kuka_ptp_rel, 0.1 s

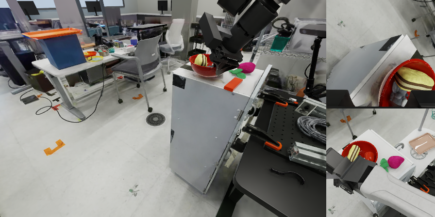R joints 17 125 116 -49 12 -39, 512 90 45, 55 -5 -83, 66 -59 47, 30. Camera 361 544 226, 52 -58 -63, -75 -67 -1

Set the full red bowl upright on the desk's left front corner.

PTP_REL {A1 0.07, A2 -0.05, A3 -0.03, A4 -0.04, A5 0.05, A6 0.02}
GRIP(30.0)
